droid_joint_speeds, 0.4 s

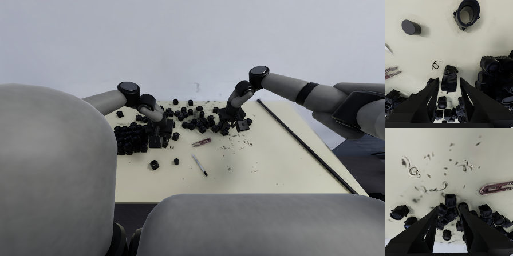R joints -56 29 -50 -75 -48 -72 -68, 509 -105 57, 0 0 -100, -24 97 0, 44. L joints -43 57 -46 -105 -41 -57 -73, 443 189 46, 1 0 -100, 0 100 0, 43. Torso joints 520. Base. Camera 64 62 510, 69 0 -72, 0 -100 0

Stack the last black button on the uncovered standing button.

[0.00, 0.00, 0.00, 0.00, 0.00, 0.00, 0.00, 0.52, -0.07, 0.03, -0.01, -0.01, 0.15, 0.00, -0.04, 0.51, 0.000, 0.000, 0.000, 0.000]
